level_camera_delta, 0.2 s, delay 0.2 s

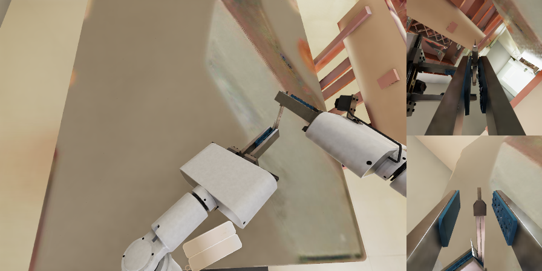R 176 353 210, -50 39 77, 78 59 21, 34. L 149 398 155, 73 11 67, -60 57 56, 6. Camera 580, 3 93 36, 100 -3 0

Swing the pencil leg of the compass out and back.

R503500495457468488499 L500500500500500500498
